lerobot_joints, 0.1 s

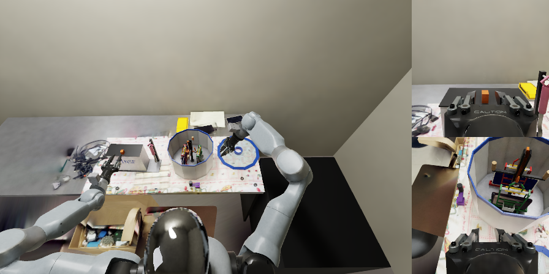R joints -126 -57 77 58 64 -2 -73, 601 -174 209, -2 49 -87, 100 5 0, 31. L joints 89 17 -25 -104 -101 -28 -9, 603 439 240, 98 -9 -20, -9 -100 0, 39. Camera -51 -62 1164, 64 -2 -77, -5 -100 -2
{"right_j1.pos": -126.1, "right_j2.pos": -56.8, "right_j3.pos": 77.3, "right_j4.pos": 57.9, "right_j5.pos": 63.7, "right_j6.pos": -1.7, "right_j7.pos": -73.4, "right_grip.pos": 31, "left_j1.pos": 88.8, "left_j2.pos": 17.5, "left_j3.pos": -24.7, "left_j4.pos": -104.4, "left_j5.pos": -100.8, "left_j6.pos": -28.3, "left_j7.pos": -9.0, "left_grip.pos": 39}

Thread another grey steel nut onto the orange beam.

{"right_j1.pos": -126.5, "right_j2.pos": -50.7, "right_j3.pos": 75.5, "right_j4.pos": 60.5, "right_j5.pos": 60.2, "right_j6.pos": 7.4, "right_j7.pos": -75.8, "right_grip.pos": 32, "left_j1.pos": 88.8, "left_j2.pos": 17.5, "left_j3.pos": -24.7, "left_j4.pos": -104.4, "left_j5.pos": -100.8, "left_j6.pos": -28.3, "left_j7.pos": -9.0, "left_grip.pos": 40}
